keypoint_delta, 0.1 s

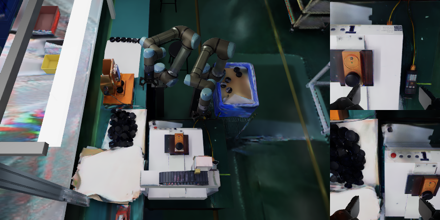R -123 1534 946, -3 87 -48, 100 3 -1, 88. L 269 1603 714, -2 98 -21, 100 2 0, 88. Camera 1963, 0 89 45, 100 0 0

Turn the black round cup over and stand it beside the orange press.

L438561424501503521501504520
